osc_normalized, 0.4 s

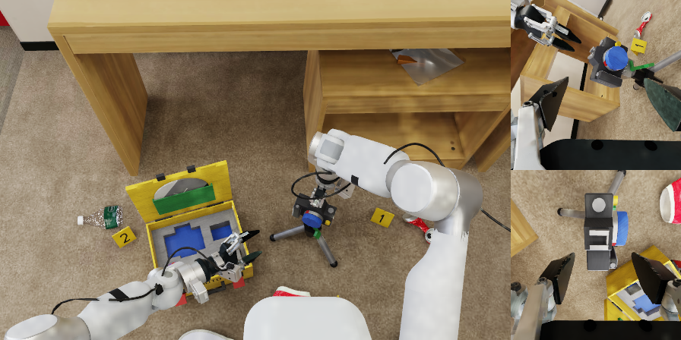R 551 -119 345, 3 4 -100, -91 42 -1, 61. L 422 58 318, 52 -83 -20, -44 -6 -89, 82. Camera -8 50 1581, 47 1 -88, 0 -100 -1

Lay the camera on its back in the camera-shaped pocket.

[0.010, -0.001, -0.060, 0.000, 0.000, 0.000, -0.26, -0.002, -0.002, 0.000, 0.000, 0.000, 0.000, -0.66]
